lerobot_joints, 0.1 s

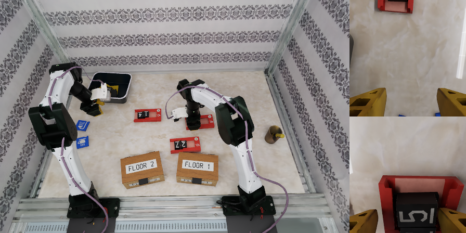R joints 28 129 103 -65 0 -68, 378 -106 29, -1 -1 -100, 99 11 -1, 54. L joints 9 120 111 -83 23 95, 400 310 134, 3 -37 -93, -100 -10 1, 46. Camera -167 -41 893, 56 2 -83, -1 -100 -3
{"right_j1.pos": 28.0, "right_j2.pos": 128.7, "right_j3.pos": 102.9, "right_j4.pos": -65.1, "right_j5.pos": -0.3, "right_j6.pos": -68.1, "right_grip.pos": 58, "left_j1.pos": 9.4, "left_j2.pos": 120.5, "left_j3.pos": 111.4, "left_j4.pos": -83.3, "left_j5.pos": 22.9, "left_j6.pos": 95.2, "left_grip.pos": 49}

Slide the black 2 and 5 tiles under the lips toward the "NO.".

{"right_j1.pos": 29.4, "right_j2.pos": 130.9, "right_j3.pos": 106.7, "right_j4.pos": -66.5, "right_j5.pos": 0.4, "right_j6.pos": -66.4, "right_grip.pos": 58, "left_j1.pos": 9.4, "left_j2.pos": 120.5, "left_j3.pos": 111.4, "left_j4.pos": -83.3, "left_j5.pos": 22.9, "left_j6.pos": 95.2, "left_grip.pos": 49}
